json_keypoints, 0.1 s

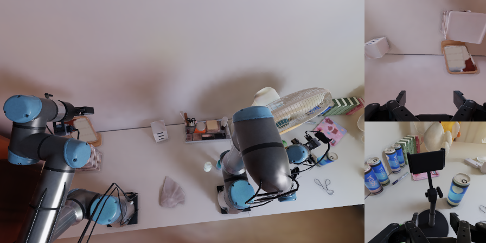R 193 -730 146, 24 -66 -72, -94 -34 -1, 62. L 377 366 437, 49 0 -87, -2 100 -1, 88. Camera -83 -45 1099, 49 -3 -87, -10 -99 -2
{"right": {"points": [164.4, -651.6, 231.5, 231.5, -716.6, 145.7, 154.5, -744.0, 145.3]}, "left": {"points": [317.5, 365.8, 541.7, 375.7, 419.7, 436.9, 377.7, 312.2, 437.9]}}

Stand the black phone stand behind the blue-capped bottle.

{"right": {"points": [174.4, -678.4, 202.3, 230.1, -747.4, 116.5, 175.8, -766.8, 116.2]}}
